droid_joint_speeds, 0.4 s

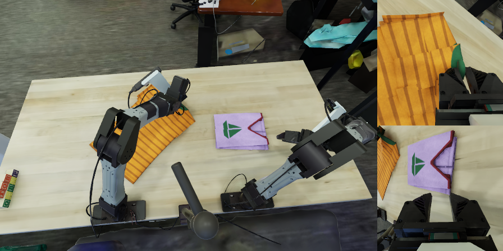R joints -67 107 76 -84 -43 -66, 213 -420 90, 50 55 -67, 1 -77 -64, 39. L joints -35 119 84 -14 -26 -57, 497 11 72, 74 3 -68, 38 -84 38, 11. Camera -112 -20 851, 48 -3 -87, -8 -100 -1

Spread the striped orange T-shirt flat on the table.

[0.00, 0.00, 0.00, 0.00, 0.00, 0.00, 0.57, -0.04, 0.22, 0.24, -0.19, -0.10, 0.02, 1.00]
